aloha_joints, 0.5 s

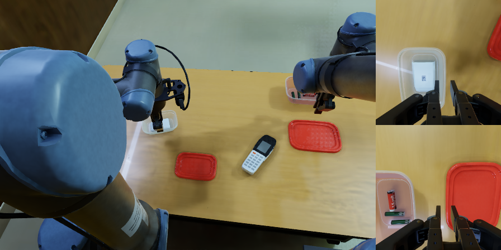R joints -74 -100 -120 -50 90 106, 496 -299 68, 0 0 -100, -100 1 0, 18. L joints -84 -89 -135 -45 90 77, 386 212 56, 1 0 -100, -95 -31 -1, 20. Camera -105 2 760, 58 13 -81, 14 -99 -7
[-1.470, -1.553, -2.361, -0.792, 1.571, 1.339, 0.22, -1.287, -1.754, -2.088, -0.867, 1.567, 1.849, 0.21]

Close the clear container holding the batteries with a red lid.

[-1.470, -1.553, -2.361, -0.792, 1.571, 1.339, 0.22, -1.279, -1.803, -2.149, -0.758, 1.567, 1.857, 0.21]
